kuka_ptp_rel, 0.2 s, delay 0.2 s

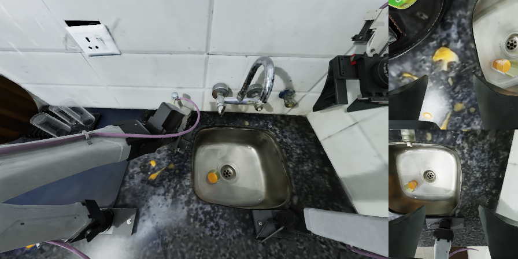R joints -11 87 110 -88 -4 -10, 274 -355 297, 43 0 -90, 0 -100 0, 87. L joints -43 90 53 -17 -11 -13, 283 76 66, 55 -26 -80, -44 -90 -1, 75. Camera 53 2 543, 51 1 -86, 1 -100 0

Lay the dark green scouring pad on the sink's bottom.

L: PTP_REL {A1 3.21, A2 0.32, A3 -0.41, A4 3.00, A5 -2.27, A6 -0.85}
L: GRIP(74.5)
